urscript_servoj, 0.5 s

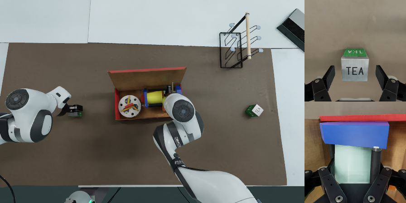R joints 62 22 -35 -113 9 147 111, 599 -87 83, 30 2 -95, -95 -6 -30, 75. L joints 31 5 -35 -130 3 133 -7, 523 412 63, -2 -1 -100, 10 -100 1, 80. Camera 458 11 882, 15 -2 -99, 1 -100 2
servoj([1.0758, 0.3780, -0.6073, -1.9657, 0.1529, 2.5640, 1.9457]) # right
rq_move(38) # right
servoj([0.5401, 0.0859, -0.6132, -2.2605, 0.0455, 2.3254, -0.1299]) # left
rq_move(22) # left

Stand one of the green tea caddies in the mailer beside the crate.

servoj([1.0406, 0.4555, -0.5752, -1.9555, 0.1909, 2.6372, 1.9291]) # right
rq_move(154) # right
servoj([0.5392, 0.0735, -0.6144, -2.2929, 0.0508, 2.3703, -0.1390]) # left
rq_move(139) # left
